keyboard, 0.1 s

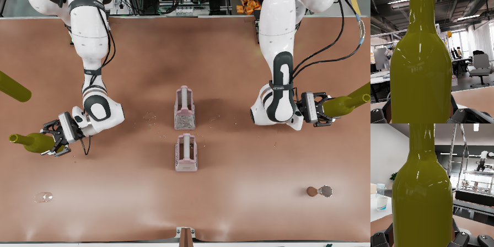R -583 868 191, -91 -5 -42, -41 -15 90, 77. L 633 855 345, 99 -9 7, 8 17 -98, 77. Camera 1061, 0 95 31, 100 0 0

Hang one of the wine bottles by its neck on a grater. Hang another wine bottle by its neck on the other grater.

R> d8 r2 s1 i1 q1 j1 x41 L> a10 r5 s3 i2 e1 l1 x40
